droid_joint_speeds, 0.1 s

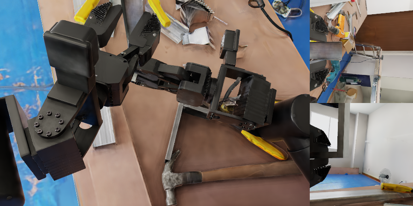R joints -6 -21 10 -114 -120 36 -18, 469 12 148, 56 83 2, 10 -4 -99, 10. L joints -90 57 -90 -138 92 6 46, 484 -15 272, 81 -56 -17, -57 -82 0, 36. Camera 150 48 678, 39 -12 -91, -29 -96 0

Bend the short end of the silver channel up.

[-0.03, -0.12, 0.08, -0.01, -0.07, -0.12, 0.06, 1.00, 0.00, 0.00, 0.00, 0.00, 0.00, 0.00, -0.01, 1.00]
